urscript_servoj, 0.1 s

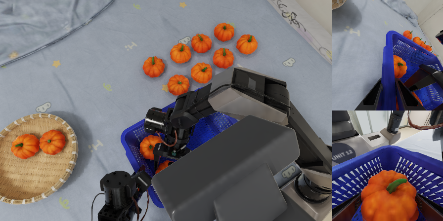R joints 42 126 -84 36 29 -94, 227 -1 62, -45 47 -76, 72 69 1, 78. L joints -45 103 -27 -43 9 -40, 276 74 89, 47 -49 -73, -3 -84 54, 17. Camera 176 46 747, 31 -20 -93, -54 -84 0
servoj([0.7278, 2.2037, -1.4705, 0.6218, 0.5053, -1.6423]) # right
rq_move(44) # right
servoj([-0.7781, 1.7916, -0.4659, -0.7487, 0.1539, -0.7064]) # left
rq_move(209) # left

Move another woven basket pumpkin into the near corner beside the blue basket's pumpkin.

servoj([0.7162, 2.2206, -1.4412, 0.5746, 0.5055, -1.6394]) # right
rq_move(155) # right
rq_move(255) # left
